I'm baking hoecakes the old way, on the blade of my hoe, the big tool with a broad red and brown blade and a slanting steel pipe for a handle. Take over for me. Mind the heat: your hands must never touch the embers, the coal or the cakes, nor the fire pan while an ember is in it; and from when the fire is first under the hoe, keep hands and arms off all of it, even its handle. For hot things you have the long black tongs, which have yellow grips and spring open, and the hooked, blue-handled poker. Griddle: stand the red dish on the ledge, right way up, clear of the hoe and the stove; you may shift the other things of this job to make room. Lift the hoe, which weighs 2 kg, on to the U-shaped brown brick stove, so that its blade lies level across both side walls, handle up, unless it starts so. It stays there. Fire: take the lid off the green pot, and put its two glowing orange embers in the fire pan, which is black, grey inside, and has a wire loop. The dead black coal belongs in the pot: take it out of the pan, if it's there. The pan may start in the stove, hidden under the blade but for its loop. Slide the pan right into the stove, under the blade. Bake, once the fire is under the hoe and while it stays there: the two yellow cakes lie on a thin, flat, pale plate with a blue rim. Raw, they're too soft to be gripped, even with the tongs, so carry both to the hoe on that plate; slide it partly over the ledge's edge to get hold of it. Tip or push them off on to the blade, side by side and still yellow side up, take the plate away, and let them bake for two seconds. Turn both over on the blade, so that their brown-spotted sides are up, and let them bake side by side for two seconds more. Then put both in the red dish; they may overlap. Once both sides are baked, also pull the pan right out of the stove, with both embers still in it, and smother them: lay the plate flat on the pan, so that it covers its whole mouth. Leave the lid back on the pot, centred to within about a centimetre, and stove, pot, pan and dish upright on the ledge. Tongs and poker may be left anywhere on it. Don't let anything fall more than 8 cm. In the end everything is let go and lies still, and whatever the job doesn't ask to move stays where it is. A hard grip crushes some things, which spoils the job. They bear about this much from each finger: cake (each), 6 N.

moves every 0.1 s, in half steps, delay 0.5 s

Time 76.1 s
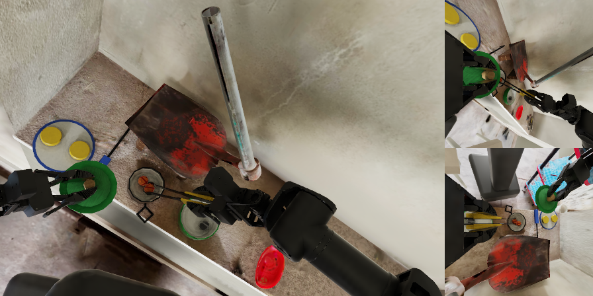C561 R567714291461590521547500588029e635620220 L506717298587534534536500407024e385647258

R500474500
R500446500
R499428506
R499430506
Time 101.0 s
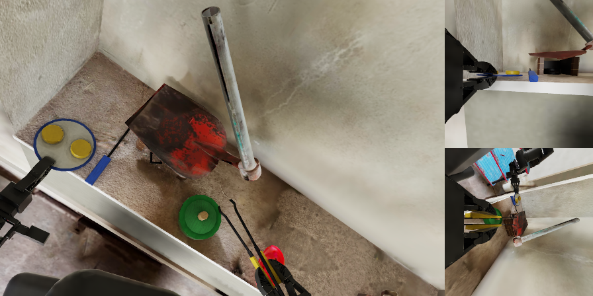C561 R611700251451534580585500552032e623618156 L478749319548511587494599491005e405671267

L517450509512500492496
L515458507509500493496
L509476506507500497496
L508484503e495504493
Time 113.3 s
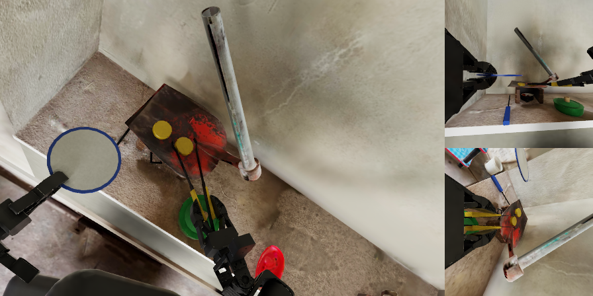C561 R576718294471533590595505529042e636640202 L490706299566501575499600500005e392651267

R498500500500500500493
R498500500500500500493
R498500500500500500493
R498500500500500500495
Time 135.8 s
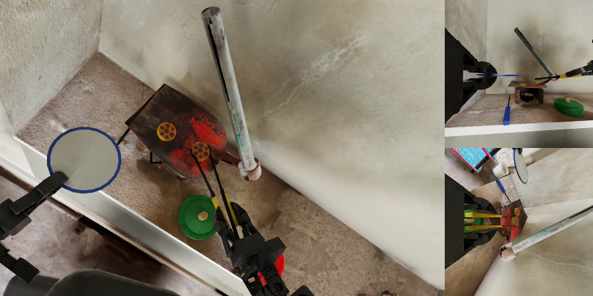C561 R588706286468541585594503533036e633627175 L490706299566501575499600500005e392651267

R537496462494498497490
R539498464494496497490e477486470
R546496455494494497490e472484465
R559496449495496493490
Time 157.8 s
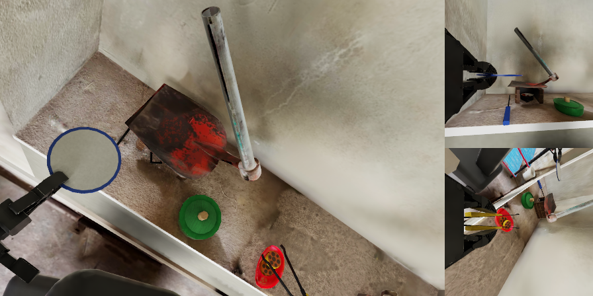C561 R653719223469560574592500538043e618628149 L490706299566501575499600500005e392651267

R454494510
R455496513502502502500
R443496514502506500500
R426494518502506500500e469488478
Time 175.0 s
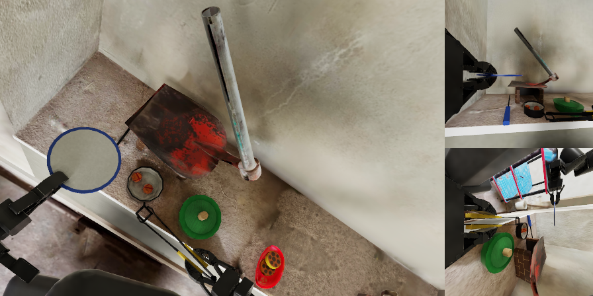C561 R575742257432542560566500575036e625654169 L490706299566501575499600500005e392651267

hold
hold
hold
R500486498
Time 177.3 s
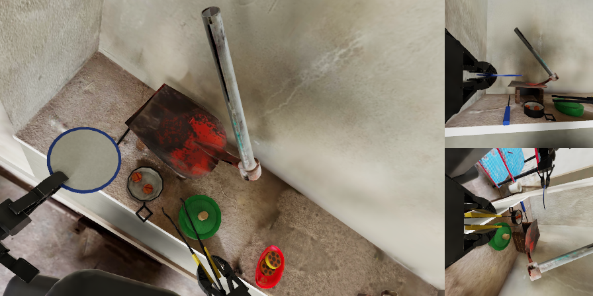C561 R583728253455540580587498549038e625638161 L490706299566501575499600500005e392651267

R517500509502518500500 L536534482
R524504512502522500500 L542544481500502500496
R526506513504526503500 L551550476
R515504509502516500500 L531532487
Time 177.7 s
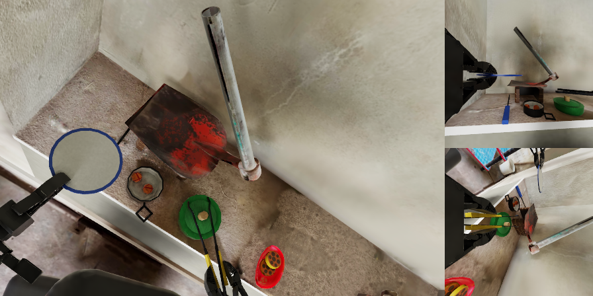C561 R590724251478537590597497524038e618637151 L492709298565500576499600500005e395654268

R516508513502514500500 L531530485
R527510519504520501500 L542540481500502500496
R533516522504526501500 L551550474
R520512514502516500500 L531532485
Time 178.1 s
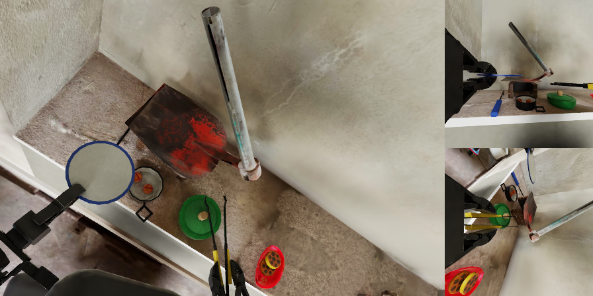C561 R595725253494535593600497508038e614641147 L501717294566501575499600500005e404665270

R521514518502514500500 L532530489500502500496
R534522524502522500500 L544538489
R537524531502526500500 L555546485500504498496
R519514520502514500500 L534528490
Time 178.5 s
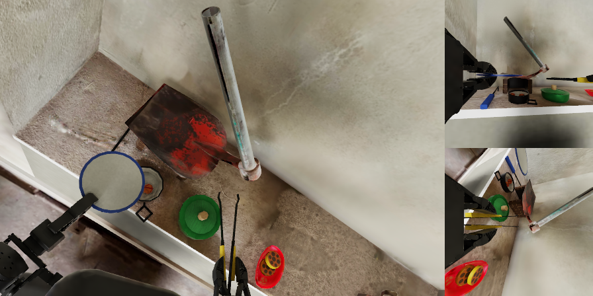C561 R599726256507533594600497494038e610646145 L509724290567501574499600499005e411674270

R520516524502514500500e473542503 L531514518500506500496
R535526530502522500500 L543510542500512500496
R538526537504526501500 L550506553502514500496
R542530540504528501500 L532522536504508501496
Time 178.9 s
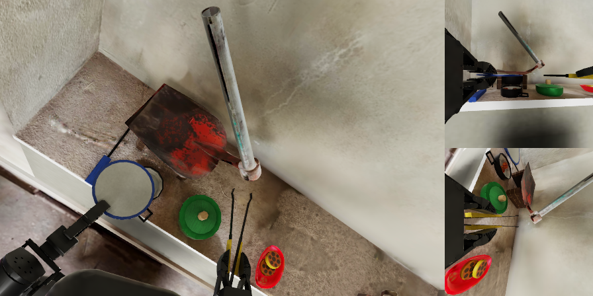C561 R606730260520532593598498480038e605654145 L517732288568501573500600500005e419680269

R543534542504530501500 L517538519
R534526536504522501500 L505538507500502500496
R520538526504512501500 L502530502
R515554517502510500500 L502528500
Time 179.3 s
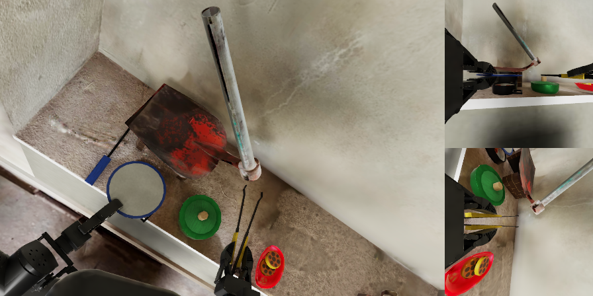C561 R612734266533530589594498466038e599664147 L525735292573501569500600499005e425682271

R507556509500506502500 L502520498500500500514
R501546504 L502506500500500500512
R500528500498500500524 L502500500500500500510
R498512500498500500524
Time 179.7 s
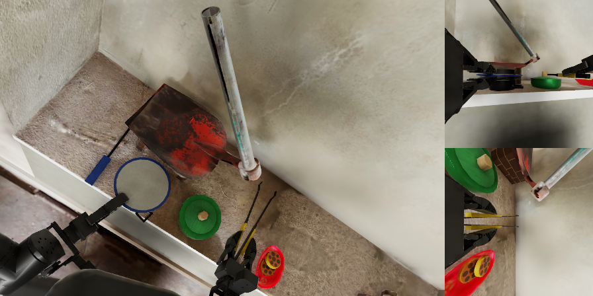C561 R619740273548528583587500450038e593676153 L528741296575500566500600500005e429682273

R498502502500500500518
R498502502500500500507
hold
hold
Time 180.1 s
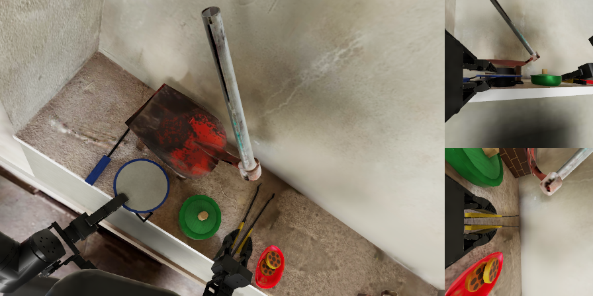C561 R621749274551528581585500447040e588683157 L528744296575500566500600501014e430683272

hold
hold
L484502485
L470502473
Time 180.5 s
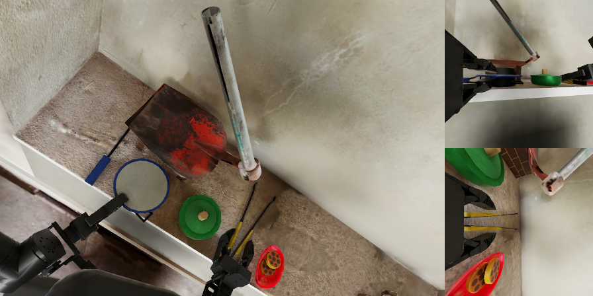C561 R621749274551528581585500447061e588683158 L529744296575499566500600501016e430683272

R497472495 L460494461
R495442493 L460484459
R487418480500498500507 L470448464498500500523
R479410466500498500507 L477416468498500500523
R473424459500498500512e503442448 L486408477498502498540
R473440459502500500509e494448454 L487420483498502498540
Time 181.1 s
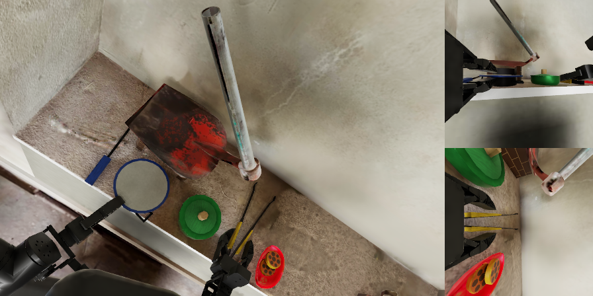C561 R621749274551528581585500447061e588682157 L525744293575499566500600501016e428683271

R484468473500500500506 L491456492500500500533
R495488493 L497486495500500500518
R502496500 L498500498500500500507
hold
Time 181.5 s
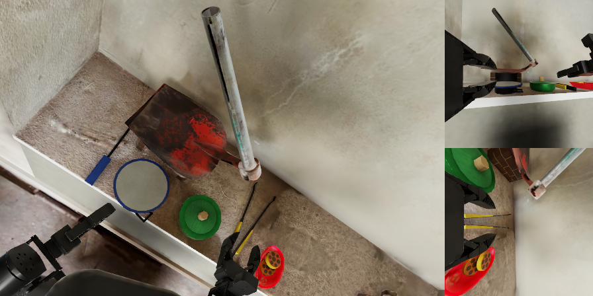C561 R618734269551528581585500447067e592673149 L519732286575500566500600500037e421679271

hold
hold
hold
hold
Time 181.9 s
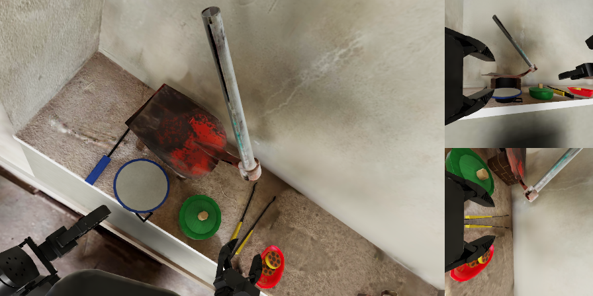C561 R615728265551528581585500447074e592667145 L518724285575500566500600500074e418676273

hold
hold
hold
hold
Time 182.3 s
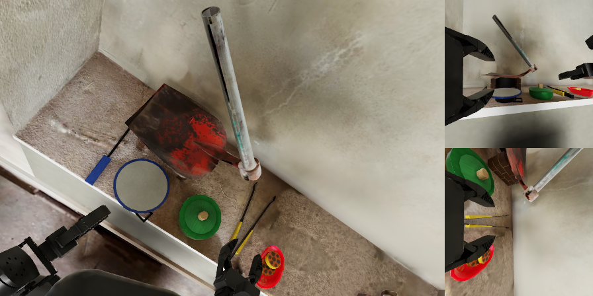C561 R615728265551528581585500447074e592667144 L518724285575500566500600500075e418676273

hold
hold
hold
hold
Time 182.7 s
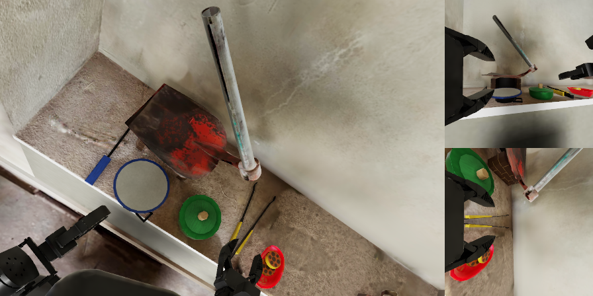C561 R615728265551528581585500447074e592667144 L518724285575500566500600500075e417676273

done
